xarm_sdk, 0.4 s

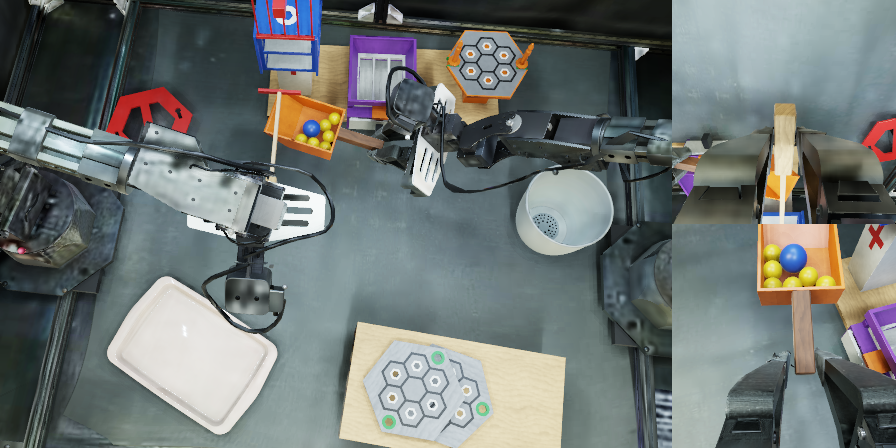R 145 -8 114, 14 76 -63, 98 -19 0, 15. L 12 124 188, 28 2 -96, -6 100 1, 13. Camera -225 24 916, 29 2 -96, 10 -99 1
right.set_servo_cartesian([145.0, -7.6, 114.1, -179.8, -50.9, 79.2])
right.set_gripper_position(196)
left.set_servo_cartesian([12.2, 124.1, 188.3, 179.7, 16.4, -176.6])
left.set_gripper_position(173)

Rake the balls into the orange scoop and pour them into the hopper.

right.set_servo_cartesian([120.2, -52.3, 112.3, -179.7, -50.8, 66.3])
right.set_gripper_position(0)
left.set_servo_cartesian([14.5, 124.3, 188.9, 179.6, 16.2, -175.9])
left.set_gripper_position(0)
